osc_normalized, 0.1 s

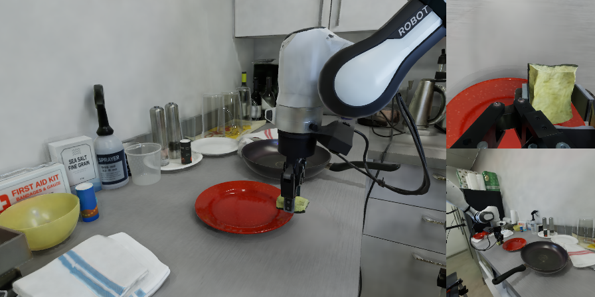R 545 79 85, 0 0 -100, -4 100 0, 47. Camera 422 594 387, 47 -82 -33, -87 -49 -2

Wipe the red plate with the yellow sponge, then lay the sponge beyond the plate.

[0.089, -0.015, 0.000, 0.000, 0.000, 0.000, 0.82]
